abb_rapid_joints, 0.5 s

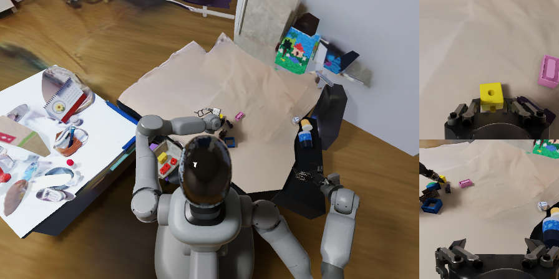R joints -132 51 111 121 51 -34 -50, 299 -472 205, 75 28 -60, 35 -94 1, 97. L joints 154 76 -97 -74 -128 13 -43, 677 -53 21, 62 -16 -77, -26 -97 0, 36. Camera -181 -7 1301, 48 1 -88, 6 -100 2
T_ROB_R: MoveAbsJ [-132.5,50.9,110.7,121.3,50.8,-34.4,-50.1], vmax, fine, tool0;
T_ROB_R: g_MoveTo 96.6;
T_ROB_L: MoveAbsJ [153.5,76.3,-96.9,-73.9,-127.7,13.1,-42.8], vmax, fine, tool0;
T_ROB_L: g_MoveTo 35.5;

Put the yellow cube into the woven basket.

T_ROB_L: MoveAbsJ [146.2,67.1,-98.5,-86.4,-130.8,17.4,-45.8], vmax, fine, tool0;
T_ROB_L: g_MoveTo 0.0;
